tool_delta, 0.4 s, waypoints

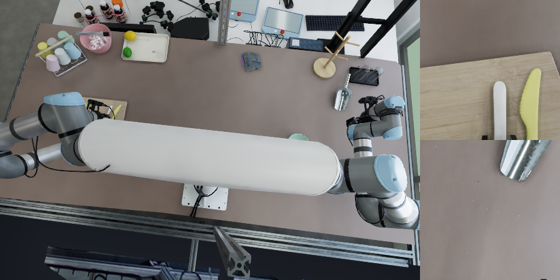R 835 1429 493, -5 100 2, 99 5 10, 87. L -635 1583 599, 11 91 41, 97 0 -26, 27. Camera 1624, 1 96 27, 100 -1 0

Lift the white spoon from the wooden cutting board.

L500501506500500500501
